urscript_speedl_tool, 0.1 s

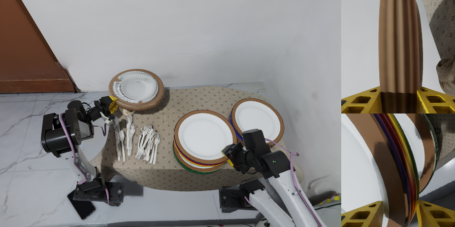R 250 814 284, -34 87 36, 58 49 -65, 33. L -242 826 553, 75 8 65, -4 100 -7, 29. Camera 965, 2 86 51, 100 -2 0

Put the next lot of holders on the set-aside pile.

speedl(in_tool([0.047, -0.008, 0.004, 0.03, 0.10, 0.20]), a=5) # right
rq_move(255) # right
speedl(in_tool([0.000, 0.000, 0.000, 0.00, 0.00, 0.00]), a=5) # left
rq_move(255) # left
